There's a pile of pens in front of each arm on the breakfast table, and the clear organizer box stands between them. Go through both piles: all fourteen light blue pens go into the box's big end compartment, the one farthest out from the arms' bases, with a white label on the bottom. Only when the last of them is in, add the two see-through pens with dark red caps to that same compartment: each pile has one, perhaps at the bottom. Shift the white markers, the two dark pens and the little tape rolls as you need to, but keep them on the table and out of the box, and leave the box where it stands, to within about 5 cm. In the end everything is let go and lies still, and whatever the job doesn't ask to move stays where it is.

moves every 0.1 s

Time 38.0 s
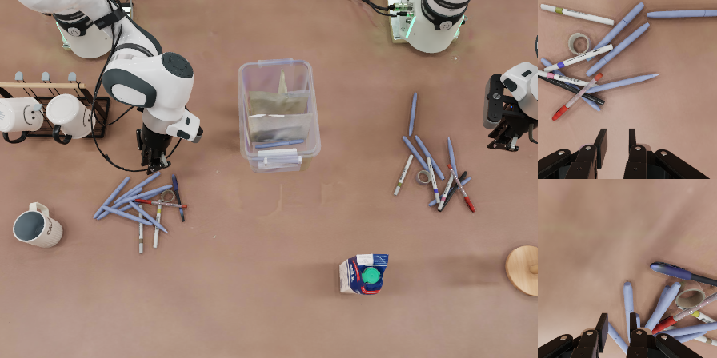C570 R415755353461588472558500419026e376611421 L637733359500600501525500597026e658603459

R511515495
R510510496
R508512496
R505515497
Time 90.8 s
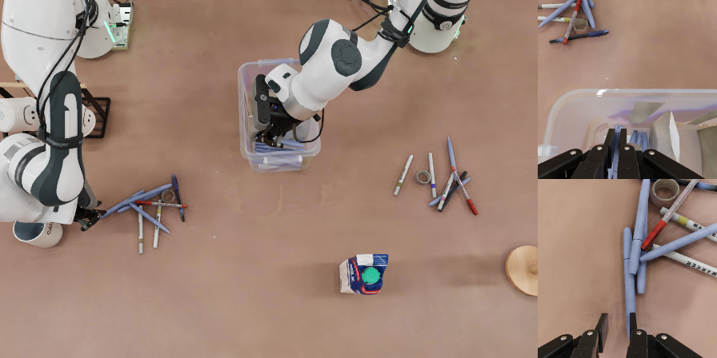C570 R385761326525595520554504416026e399633410 L492737365452588498494499600008e591611429

R509498490496499497500e486491498 L503509498
R509504496497499497500 L502504498499499503514
R508507501 L503503498499499503512
R508506503 L503503498499499502512
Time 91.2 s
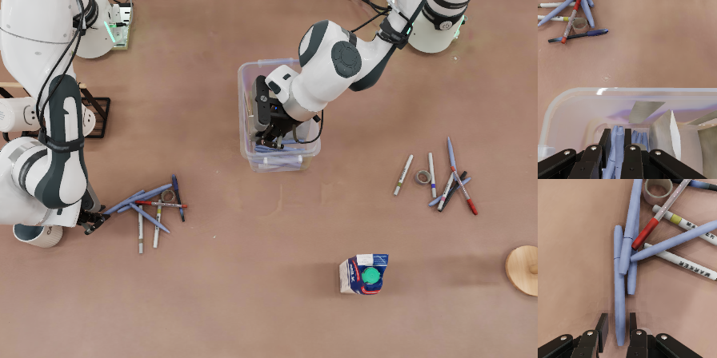C570 R387764324526595519554501416026e398633408 L492738365452587498494499600019e591612428

R507506503 L504503497
R504504502 L504498498
R503503502e491494499 L503491500
R501503501e490493499 L504470501
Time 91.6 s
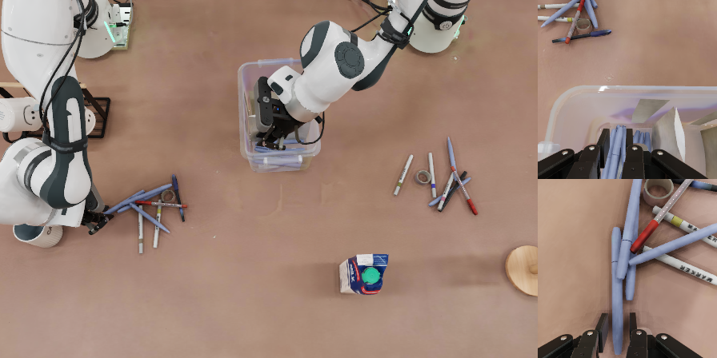C570 R388765325527595519554501416026e397633408 L493738364451587497493500600020e592612428

R500500500500500500500 L500500500
L500500500
L501507502
L501506501
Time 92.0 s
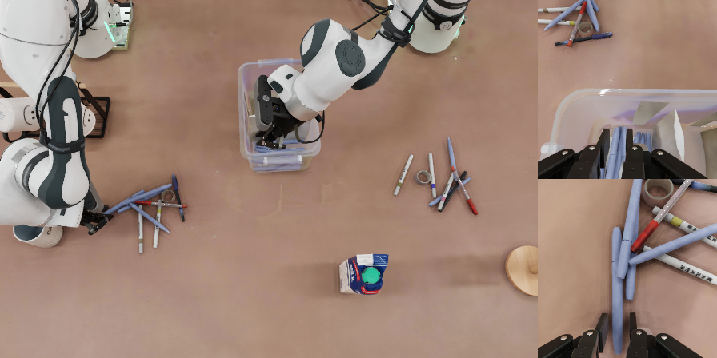C570 R388765325527594519555501416026e396633408 L493737363450587497493500600020e592611428

L500503500
hold
hold
hold
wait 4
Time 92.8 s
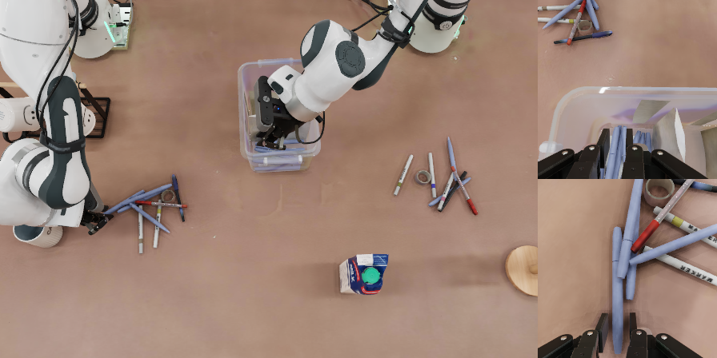C570 R388765325527594519555501417026e396633408 L493737363451587497493500600020e592611428

hold
L499502501
L500503501
R501501501 L500505501
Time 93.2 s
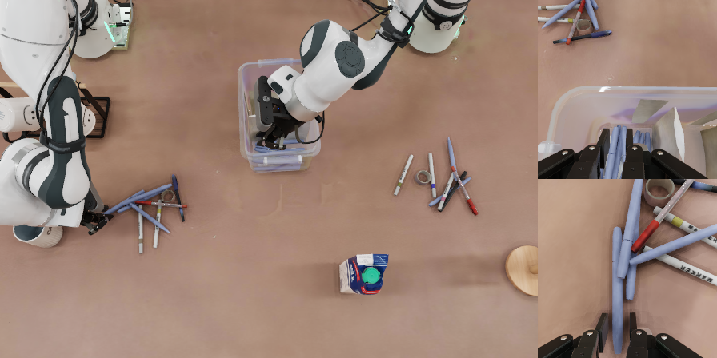C570 R388765325527594519555501417026e396633408 L493738364451587497493500600020e592612428

R502502501 L500506501
R502503502499502501500 L500505500
R502504502e492493501 L499503500
R502504502e491492500
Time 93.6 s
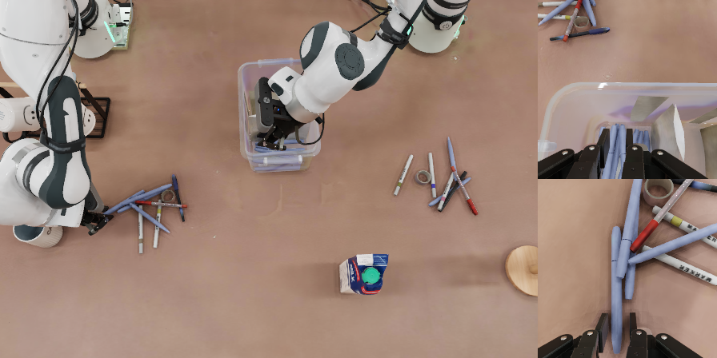C570 R388765324527595519555501416026e396633407 L493739364451587498493499600020e591612428

R500500500500500500500 L500500500
hold
R500499501
hold
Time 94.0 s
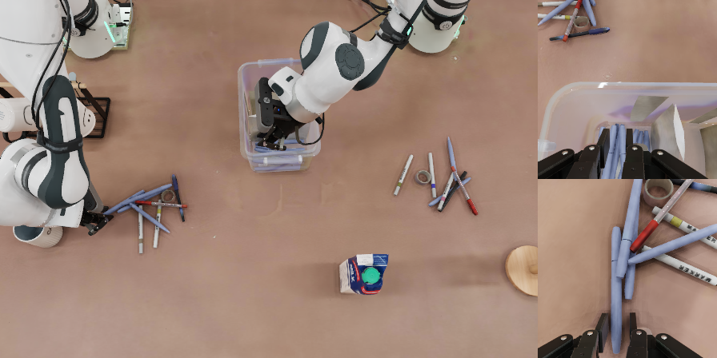C570 R388765324528594519555500417026e393632407 L493739364451587498493499600020e591612428

hold
hold
hold
hold
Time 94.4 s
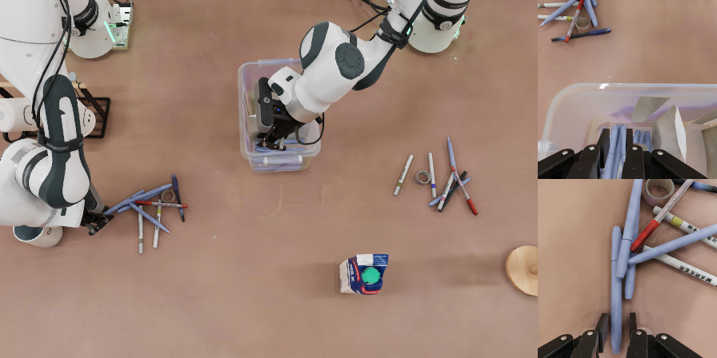C570 R388765324527594519556501417026e393632407 L493739364451587497493500600020e591612428

hold
L501501501
L502501501
L502500500
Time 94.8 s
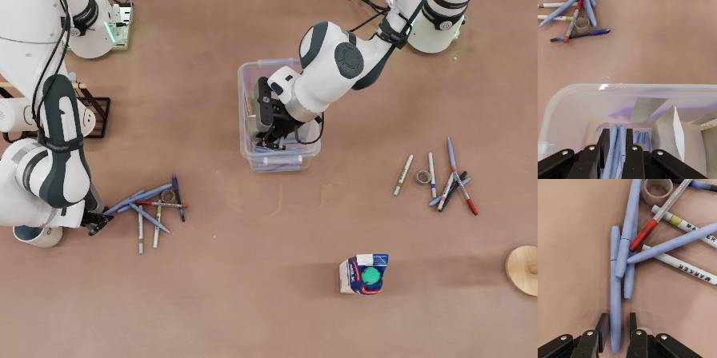C570 R388765324527595518555501417026e393631407 L493739364451587497493500600020e591612428

hold
hold
hold
hold
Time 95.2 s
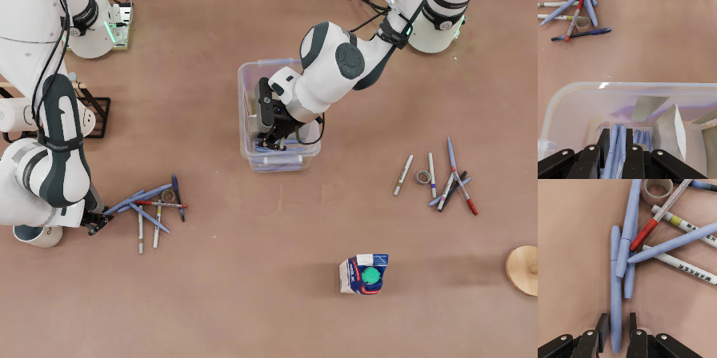C570 R388765324527595518555501416026e393631407 L493739364451587497493500600020e591612428

hold
hold
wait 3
R501499500500500500474
R501499500500500500474
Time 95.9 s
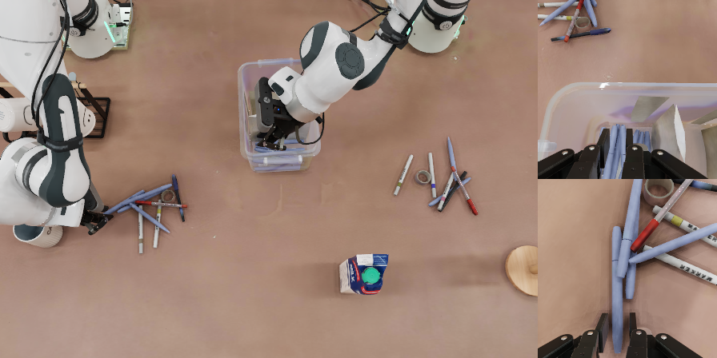C570 R388765324527595518555501416017e393631407 L493739364451587497493500600020e591612428

R501500500500500500475 L501499500
R500500500500500500491 L501498499
R501500500500499500492 L501498499
R501499500500499500492e494497499 L501498499
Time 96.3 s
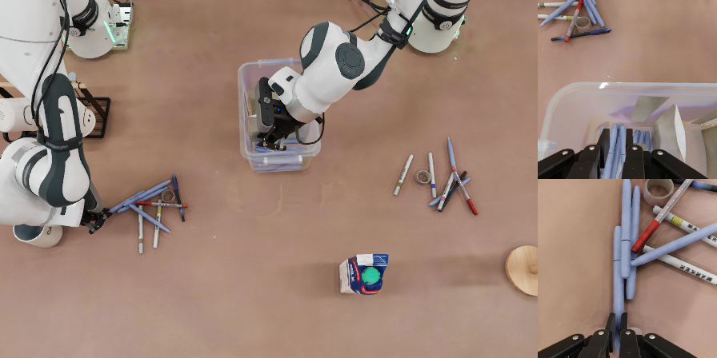C570 R388765325527595519555501416009e393631407 L493739364451587497493500600020e591612428

R500494500e493493501 L501492499
R500489499 L501485499
R495485495497501501492 L503465499
R490483492496501504492 L506447500
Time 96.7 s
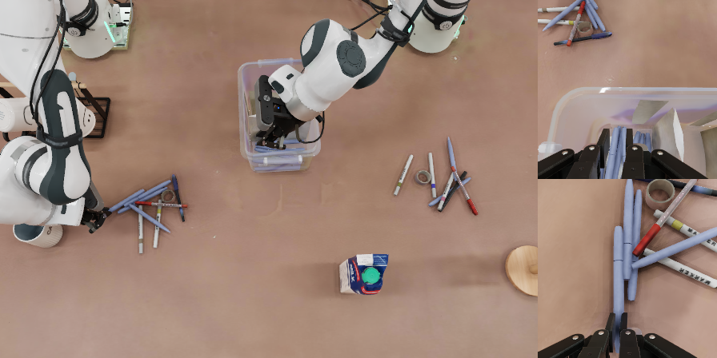C570 R388763324525595518556501417009e392629408 L493735364450586497493500600020e593610430

R482479488493501509492 L527445503
R476476485491501513492 L547451506502498498500
R480462487491501512492 L574470511502490494500
R486450492493501509492 L592486514503483492500
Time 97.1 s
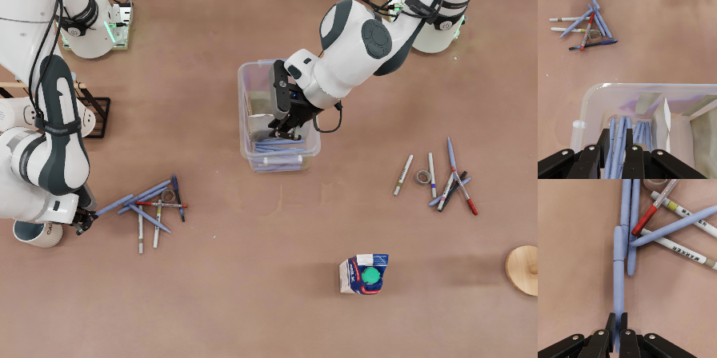C570 R382755320515598511556501417009e392624413 L504722363450587495490500600020e601603439

R500434500496502505492 L602495517503475489505
R510421507498504502492 L604497518504470488505
R533416522499508500492 L604495517504466487505
R552415534500511498492 L602493516504465488500
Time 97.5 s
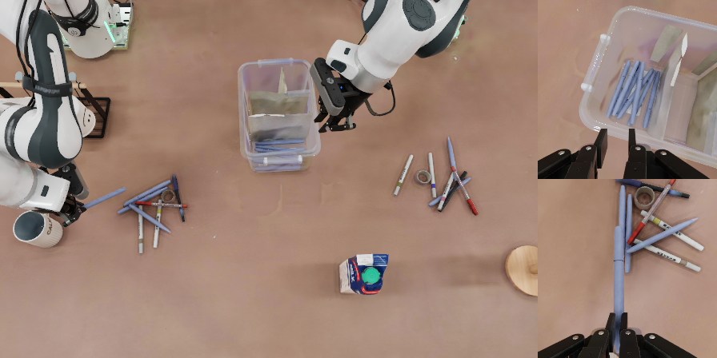C570 R385733321510599507552501414009e390614424 L533723366464592488463498593025e612597453

R568434545501513497492 L602493514504464489500
R576452551501515496492e479466555 L602493514505464489500
R576475552502515497492e482476545 L602493515507464490500
R573490550501515498492 L600492515507463490500
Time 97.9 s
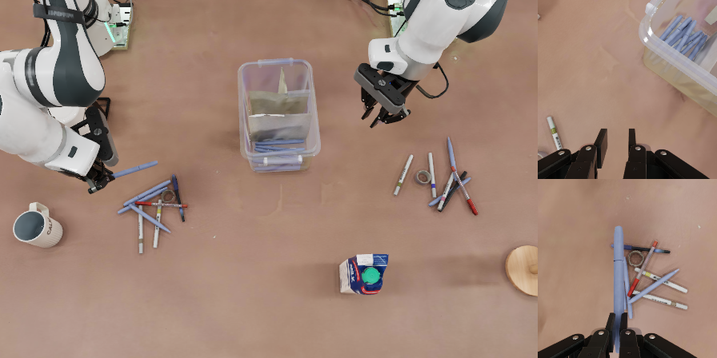C570 R409718335514599507539501408008e384604440 L564723370479597484432497573025e620596468

R572498545500516499492 L598492514508463490500
R571499542499516499492 L597492514508463491500e512506547
R571498540499516498492 L597494513508464492500e508506537
R571495539499516498492 L596496512509464493500
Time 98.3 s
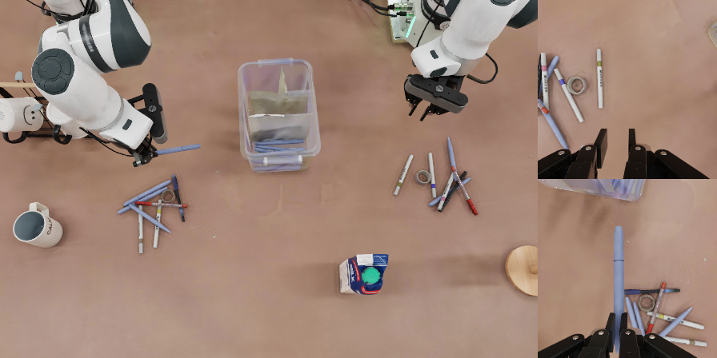C570 R432719350514599505523501403008e382601447 L593723373492599489410498544025e623597479

R570494537499516498492 L595499512509464494500
R570494536499516498492e509499515 L595502511510464494500
R557495528499513498492e511501514 L579502508508470495500
R544495519498510498492 L563501506507476496500
